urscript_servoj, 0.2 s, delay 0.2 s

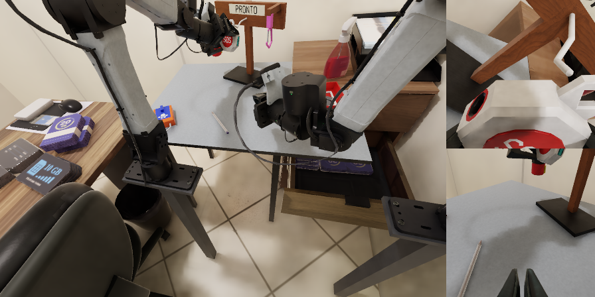R joints 70 111 36 65 28 2, 227 90 117, 74 66 -16, 67 -74 6, 7. L joints 0 96 62 0 29 -30, 466 230 182, 72 -48 -49, -6 -76 65, 72. Camera -241 4 438, 62 29 -73, 28 -95 -14
servoj([1.2291, 1.9335, 0.6206, 1.1279, 0.4898, 0.0272]) # right
rq_move(236) # right
servoj([-0.0003, 1.6727, 1.0798, -0.0049, 0.5028, -0.5259]) # left
rq_move(68) # left

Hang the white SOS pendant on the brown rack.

rq_move(237) # right
servoj([-0.0019, 1.7219, 1.1231, -0.0119, 0.5237, -0.5283]) # left
rq_move(176) # left
